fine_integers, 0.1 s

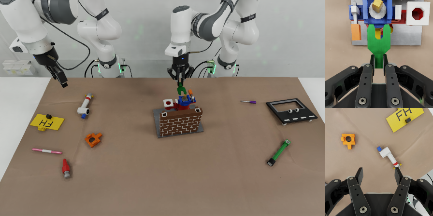R 481 -463 296, 0 -1 -100, -70 -72 1, 66. L 367 56 171, 30 5 -95, 16 -99 0, 18. Camera 1058 -40 876, -60 1 -80, 0 100 1
48070,-46294,29600,28983,-11759,38,6567,36670,5604,17069,-30731,-2548,-4740,1773

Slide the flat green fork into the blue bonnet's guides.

48048,-46289,29584,28987,-11732,25,6569,36769,5494,17087,-30765,-2543,-4833,0
